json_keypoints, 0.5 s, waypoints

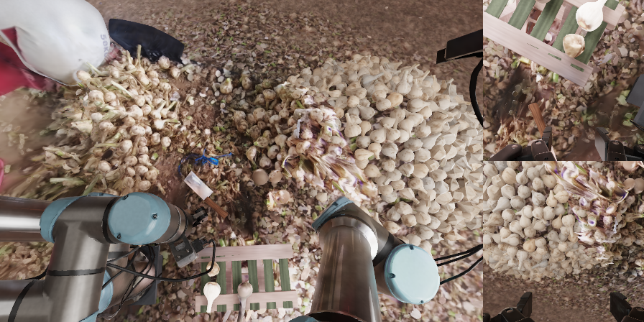R 376 -413 565, 49 0 -87, 0 100 0, 88. L 123 153 247, 0 0 -100, -46 89 0, 53. Camera 82 -5 893, 33 0 -94, -5 -100 -2
{"right": {"points": [317.5, -412.1, 670.0, 376.3, -466.4, 565.6, 376.4, -358.8, 565.1]}, "left": {"points": [122.4, 152.6, 367.5, 106.1, 185.1, 247.4, 139.4, 120.1, 247.6]}}

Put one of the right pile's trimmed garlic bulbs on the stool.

{"left": {"points": [183.5, 243.3, 395.9, 155.4, 265.9, 275.8, 212.3, 220.8, 276.0]}}
